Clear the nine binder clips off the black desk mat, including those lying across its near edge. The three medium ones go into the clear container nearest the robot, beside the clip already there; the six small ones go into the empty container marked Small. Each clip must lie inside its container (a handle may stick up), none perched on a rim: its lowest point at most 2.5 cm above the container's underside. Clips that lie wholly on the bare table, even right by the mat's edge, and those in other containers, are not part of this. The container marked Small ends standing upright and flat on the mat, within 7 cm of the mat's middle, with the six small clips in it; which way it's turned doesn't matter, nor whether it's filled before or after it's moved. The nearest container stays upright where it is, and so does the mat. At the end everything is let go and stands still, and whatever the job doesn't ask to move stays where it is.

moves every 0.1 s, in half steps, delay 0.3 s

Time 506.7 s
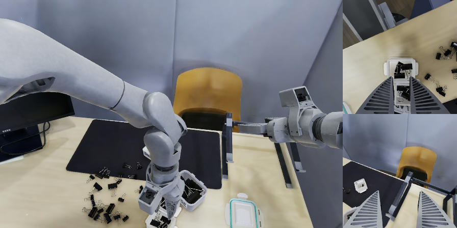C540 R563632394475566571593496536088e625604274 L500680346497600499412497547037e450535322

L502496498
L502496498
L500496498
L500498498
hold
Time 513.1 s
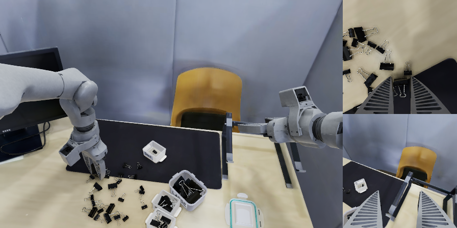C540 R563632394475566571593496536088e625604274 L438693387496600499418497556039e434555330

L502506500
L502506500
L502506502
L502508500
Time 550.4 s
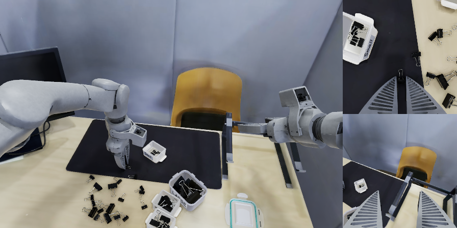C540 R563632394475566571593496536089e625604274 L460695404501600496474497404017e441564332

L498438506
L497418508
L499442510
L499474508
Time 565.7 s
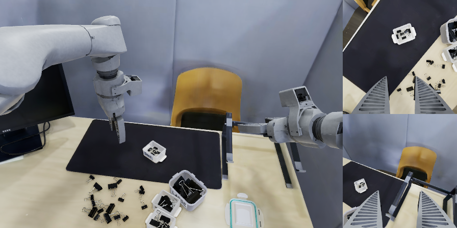C540 R563632394475566571593496536089e625604274 L457653404503600499554498416059e447541326

hold
hold
hold
hold
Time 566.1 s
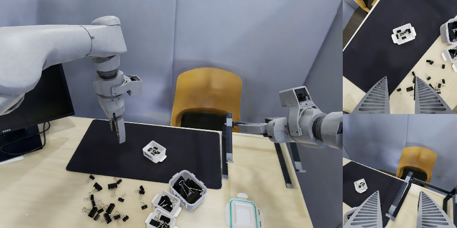C540 R563632394475566571593496536089e625604274 L457653404503600499554498416059e447541326

done
